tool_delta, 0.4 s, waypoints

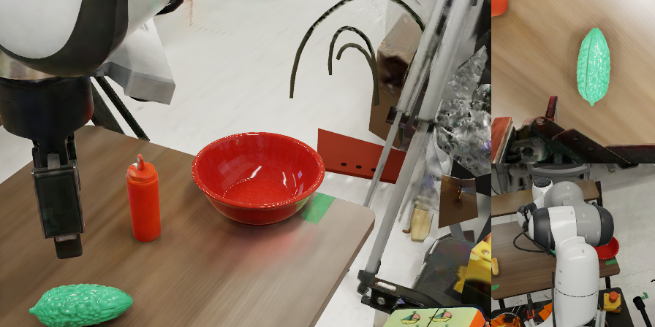R -163 429 530, 0 100 0, 25 0 -97, 88. Camera 556, 0 56 83, 100 0 0

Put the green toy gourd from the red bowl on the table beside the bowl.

R497498501500500501501
